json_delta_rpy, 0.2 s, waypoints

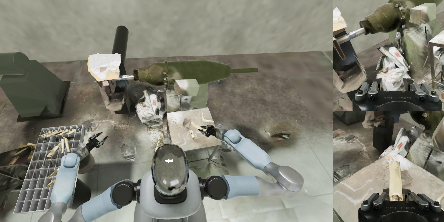R 468 -256 157, 58 51 -64, 73 -68 12, 26. L 439 450 191, 79 -42 -45, -56 -79 -24, 46. Camera -150 13 1352, 55 -2 -83, -5 -100 -1

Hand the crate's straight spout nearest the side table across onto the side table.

{"right": {"position": {"x": 0.6, "y": -81.7, "z": -66.3}, "rotation": {"roll": -4.2, "pitch": 11.5, "yaw": -16.1}, "grip": 0.00}, "left": {"position": {"x": -2.1, "y": 103.0, "z": -11.5}, "rotation": {"roll": -2.5, "pitch": 9.7, "yaw": 20.3}, "grip": 0.45}}
